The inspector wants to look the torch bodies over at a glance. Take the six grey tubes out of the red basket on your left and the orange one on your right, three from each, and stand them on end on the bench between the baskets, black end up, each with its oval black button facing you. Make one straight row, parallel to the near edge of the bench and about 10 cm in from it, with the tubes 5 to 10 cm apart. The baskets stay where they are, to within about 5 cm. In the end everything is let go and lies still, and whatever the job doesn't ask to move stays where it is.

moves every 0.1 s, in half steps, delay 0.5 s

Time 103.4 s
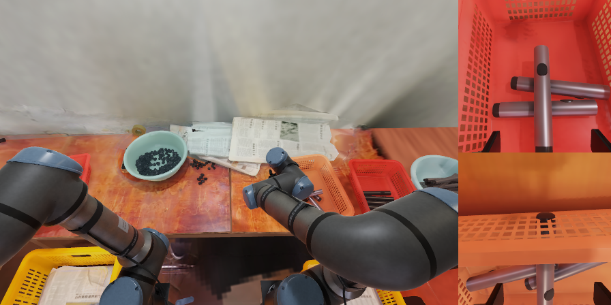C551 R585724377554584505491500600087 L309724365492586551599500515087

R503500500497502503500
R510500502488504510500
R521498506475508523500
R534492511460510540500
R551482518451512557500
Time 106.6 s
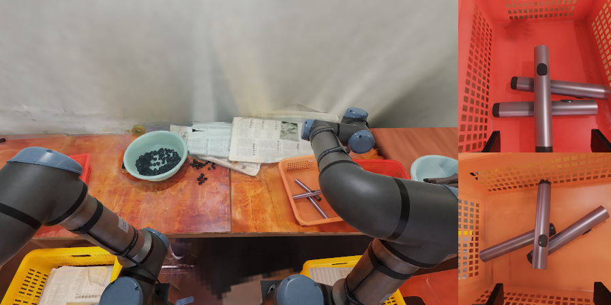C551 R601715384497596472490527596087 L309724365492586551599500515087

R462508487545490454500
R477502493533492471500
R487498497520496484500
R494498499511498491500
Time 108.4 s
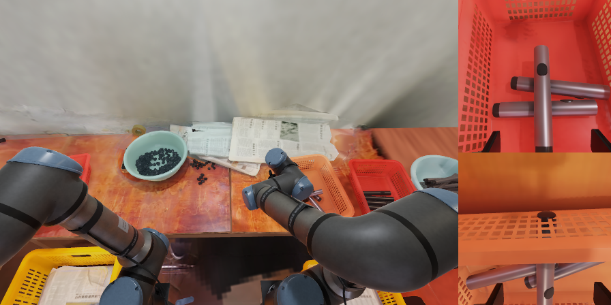C551 R585724377554584505490501599087 L309724365492586551599500515087

R598438539467514596500
R611424542481514598500
R614418539495514592500
R607422534505514579500
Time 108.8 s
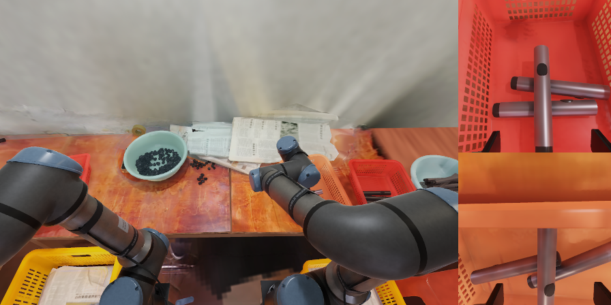C551 R590723379538591487493517598087 L309724365492586551599500515087

R588436526509512559500
R561456518509508539500
R534474511506504523500
R518488506502502512500
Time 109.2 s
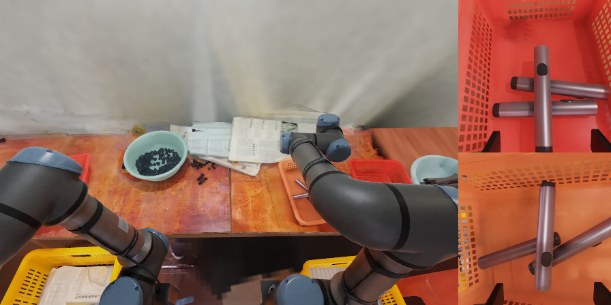C551 R601715383499596472490527596087 L309724365492586551599500515087

R507496502
hold
hold
hold
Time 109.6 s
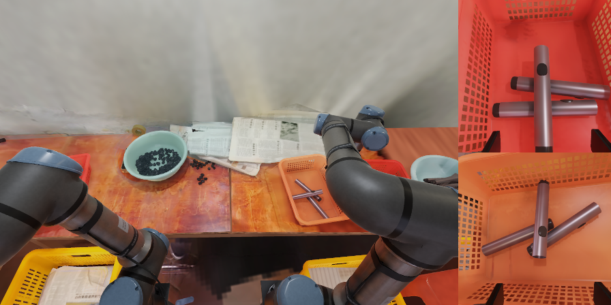C551 R611708386476594476488522597087 L309724365492586551599500515087

hold
hold
hold
hold
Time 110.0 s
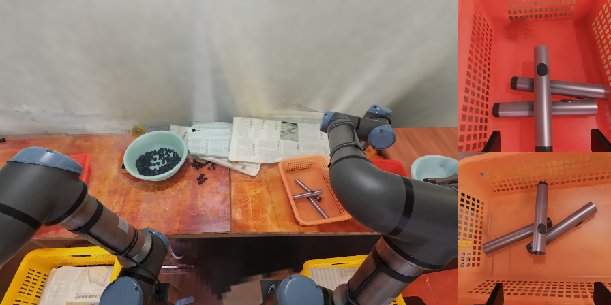C551 R612707387473593476488521597087 L309724365492586551599500515087

R492506499499500496500
R471520495497496484500
R443538487494494467500
R417556477493490447500
R398570469496488428500
R389576461505486414500
R389574458518486405500
R398564459533486404500
R409550463546486411500
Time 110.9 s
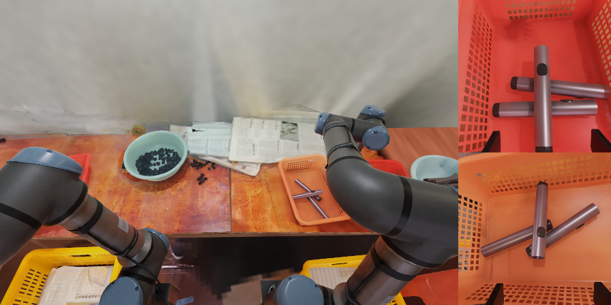C551 R609710386479594474488524596087 L309724365492586551599500515087

R425536471555486422500
R441522478555486438500
R459512484546488455500
R475504492531492472500
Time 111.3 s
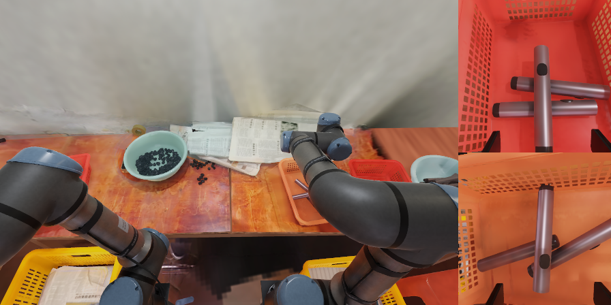C551 R596719382512596474492527596087 L309724365492586551599500515087

R488500494520496484500
R495498497511498491500
R499498498505498496500
hold
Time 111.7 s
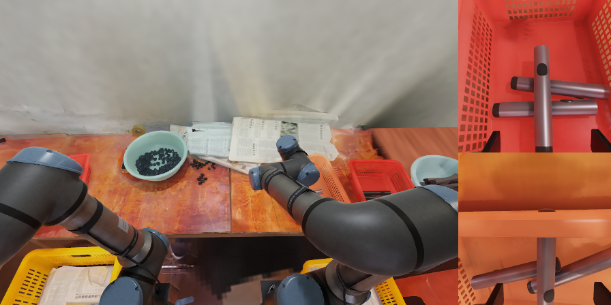C551 R585724378545589494493510599087 L309724365492586551599500515087

hold
hold
hold
hold
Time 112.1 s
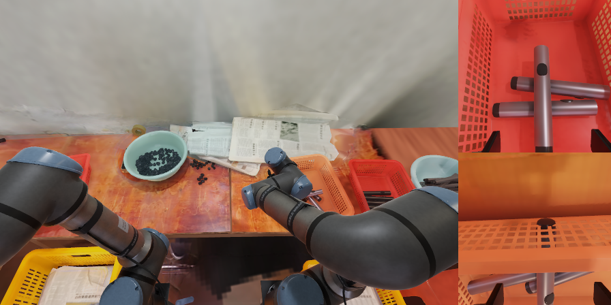C551 R583725377553585504491501600087 L309724365492586551599500515087

hold
R504500502497502503500
R511500504488504510500
R522496508472508523500
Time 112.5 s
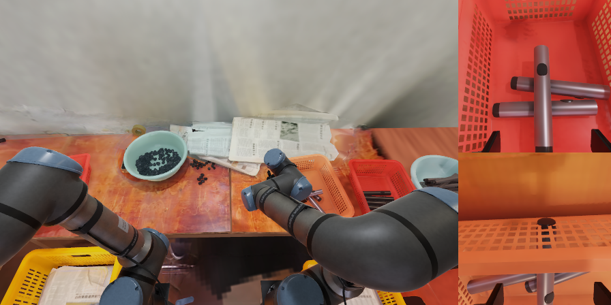C551 R583725377554584506490500599087 L309724365492586551599500515087

R536492512459510538500
R552480520450512556500
R570466526450514574500
R587450535455514588500
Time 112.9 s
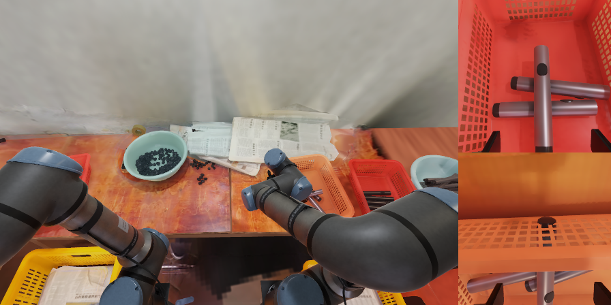C551 R583724377554584505490500599087 L309724365492586551599500515087

R604434539467514596500
R616422542481514598500
R621416541495514592500
R613420535505514579500
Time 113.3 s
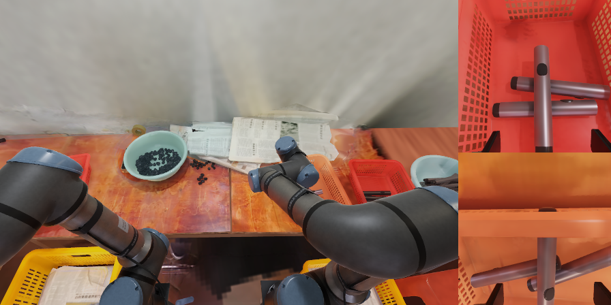C551 R588723379538591487493517598087 L309724365492586551599500515087

R591436527509512559500
R562456517509508539500
R537474511506506523500
R518488506503504513500
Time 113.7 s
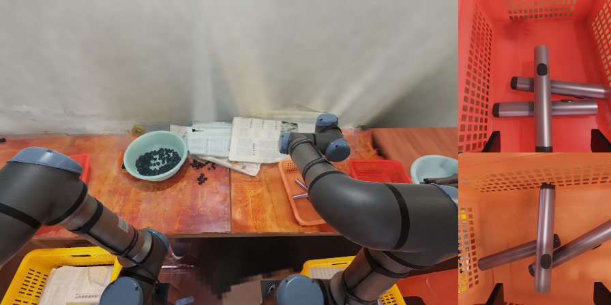C551 R601715383500596472489528596087 L309724365492586551599500515087

R508496504502502506500
hold
hold
hold
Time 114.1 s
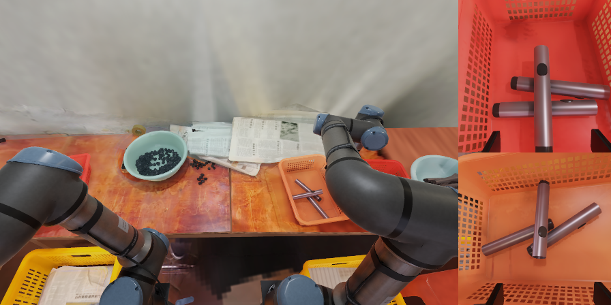C551 R611708386477594475488522597087 L309724365492586551599500515087

hold
hold
hold
hold
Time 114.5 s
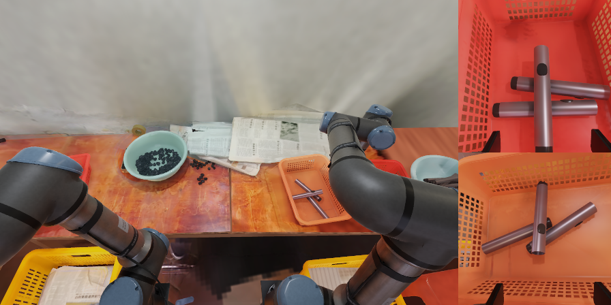C551 R612707387474594477488521597087 L309724365492586551599500515087

R492504496497500497500
R474518493495496484500
R446538484492494468500
R421556476491490448500
R401570467496488428500
R393576460505486414500
R394574458518486405500
R403564460533486404500
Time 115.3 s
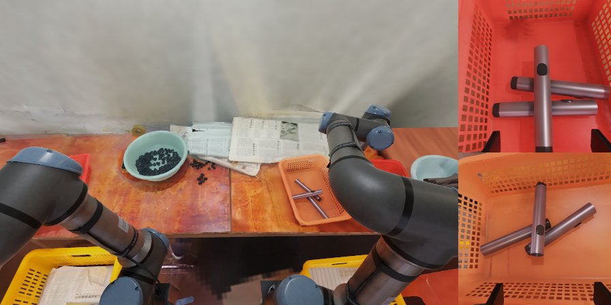C551 R610709387476594476488522597087 L309724365492586551599500515087

R415548466545486409500
R430534471554486420500
R446520477554488436500
R462510485545490454500
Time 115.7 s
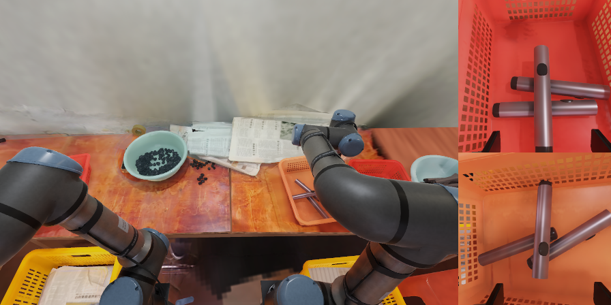C551 R600716383502596473490527596087 L309724365492586551599500515087

R477502490531492472500
R488500494519496485500
R495498497511496491500
R499498498505498496500
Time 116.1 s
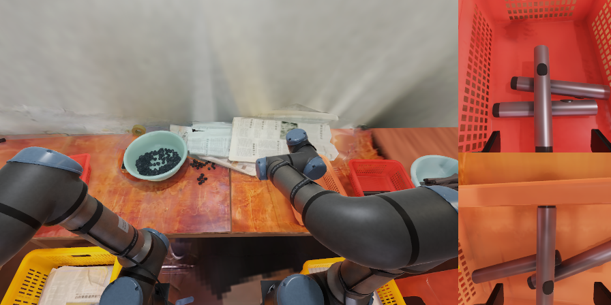C551 R589723379539591489493515599087 L309724365492586551599500515087

hold
hold
hold
hold
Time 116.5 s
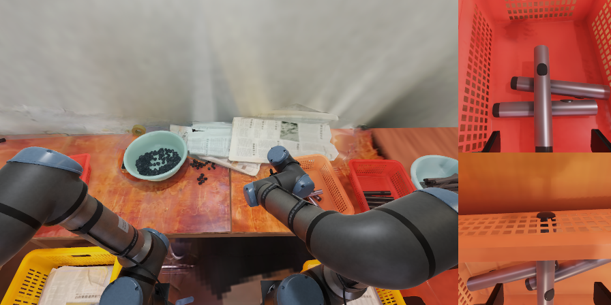C551 R585724378553585503491501600087 L309724365492586551599500515087

hold
hold
R503500500497502503500
R511500504486504511500
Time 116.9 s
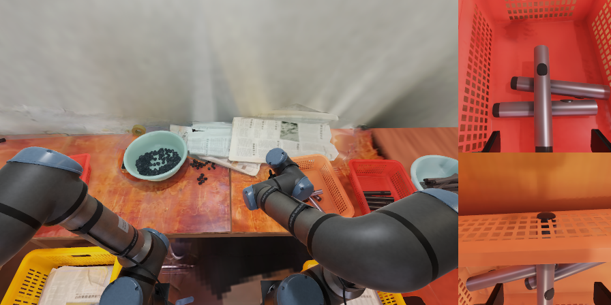C551 R585724377554584505490500600087 L309724365492586551599500515087

R519498508472506523500
R533492512459510538500
R549482519453512556500
R565468527451512573500
R583452533457514586500
R598436539467514596500
R610424540481514598500
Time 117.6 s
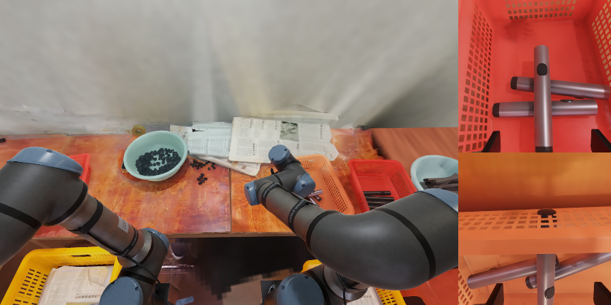C551 R586724378550586500491505600087 L309724365492586551599500515087

R614418539495514592500
R607422534505512579500
R587436528509510559500
R558458517507508538500
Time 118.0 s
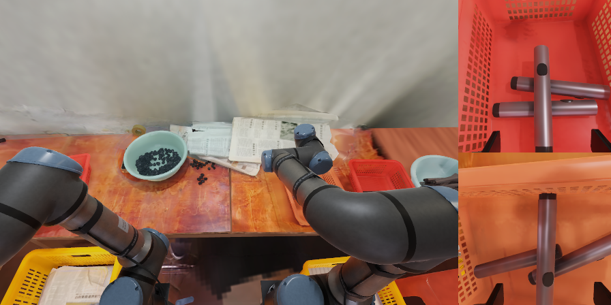C551 R595720381520595477492525596087 L309724365492586551599500515087

R534474511505504522500
R518488506502502512500
R507496502502502506500
hold
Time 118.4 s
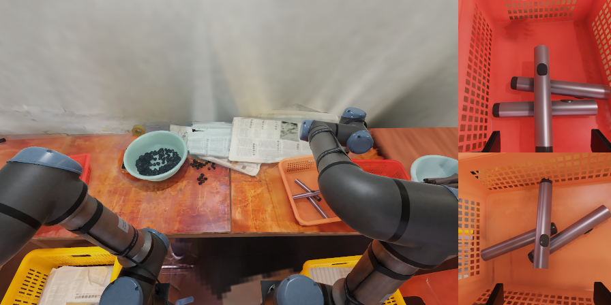C551 R608710385483595474488524596087 L309724365492586551599500515087

hold
hold
hold
hold
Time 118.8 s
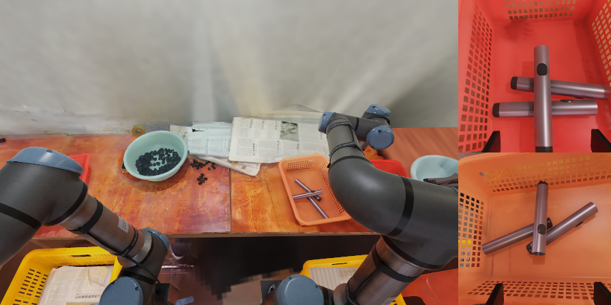C551 R612707387474594476488521597087 L309724365492586551599500515087

hold
hold
hold
hold
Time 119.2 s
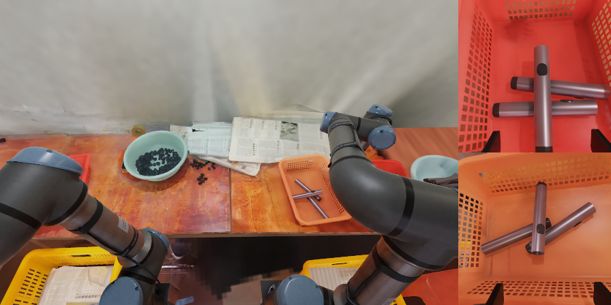C551 R612707387473594477488520597087 L309724365492586551599500515087

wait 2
R494502499499498496500
R475516495495496484500
R450536486492492468500
R423556478491490448500
R404572470496488428500
R393578463505486414500
R393576460518486405500
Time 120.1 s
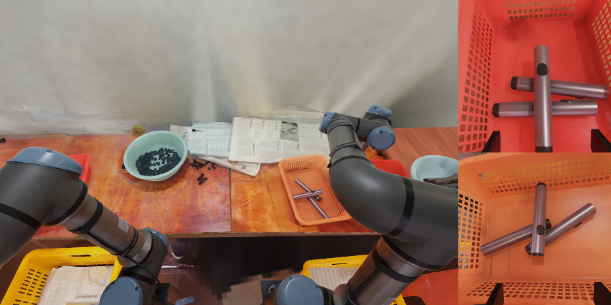C551 R611708387474594477488521597087 L309724365492586551599500515087

R402566461533486404500
R415550466546486411500
R429536473554488423500
R445522480553488439500
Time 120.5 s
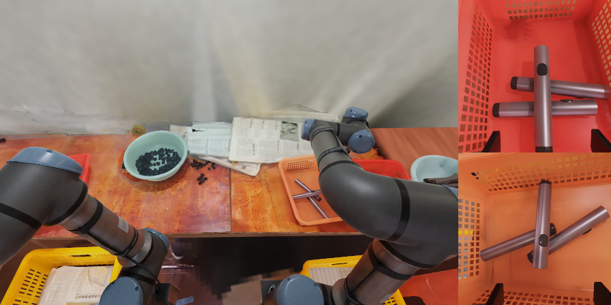C551 R602715384497596472490527596087 L309724365492586551599500515087

R460512486544490456500
R475504492531494472500
R486502496519496485500
R494500499511498491500
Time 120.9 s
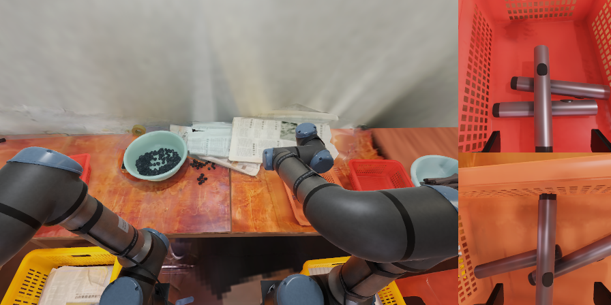C551 R590723379536592486493518598087 L309724365492586551599500515087

R499500498505500496500
hold
hold
hold
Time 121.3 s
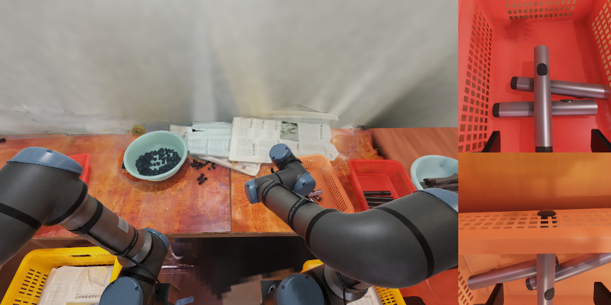C551 R585724378552585503491502600087 L309724365492586551599500515087

hold
hold
R504500502497500503500
R511500504488502510500
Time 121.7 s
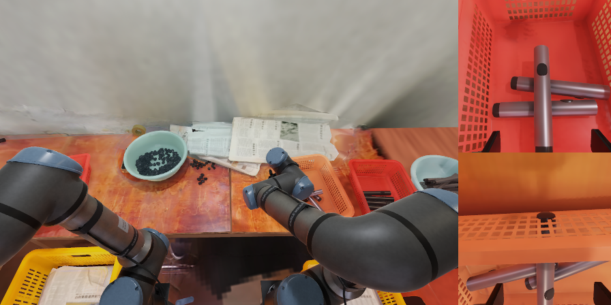C551 R585724377553584505491500600087 L309724365492586551599500515087

R522496508474506521500
R533492512460508540500
R549482519451510557500
R565468527450512574500
R582452534455514588500
R598436539467514596500
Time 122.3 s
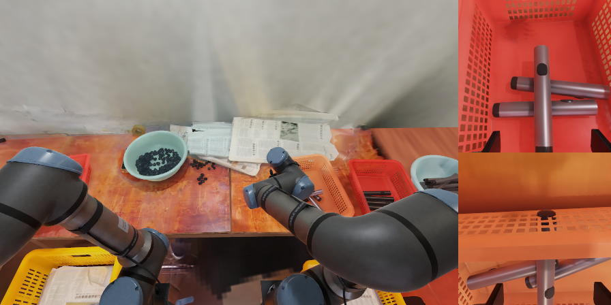C551 R585724377553585503491502600087 L309724365492586551599500515087

R611422542481514598500
R615416541495514592500
R609420536503514580500
R587436528508512561500
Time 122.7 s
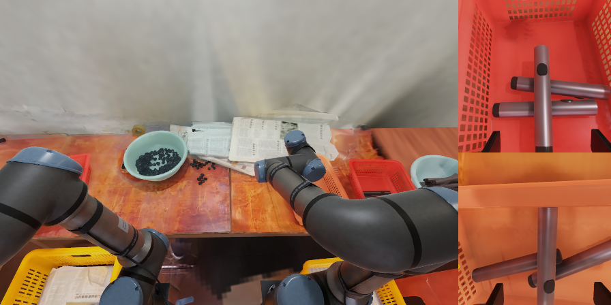C551 R592722380530594482493521597087 L309724365492586551599500515087

R561456518507508541500
R534474511506504523500
R518486506504502512500
R508494504502502506500
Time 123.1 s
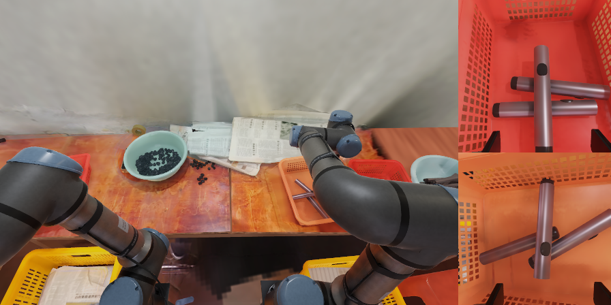C551 R605713384491596473489526596087 L309724365492586551599500515087

R503496503
hold
hold
hold
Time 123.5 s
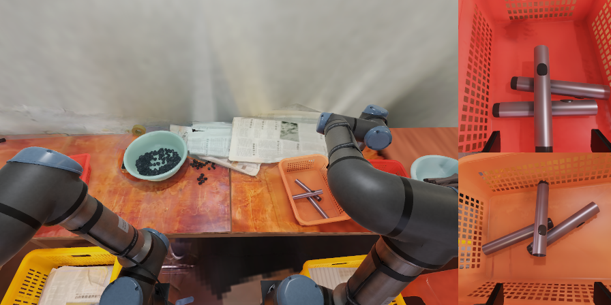C551 R611708386475594476488522597087 L309724365492586551599500515087

hold
hold
hold
R493506498499498496500
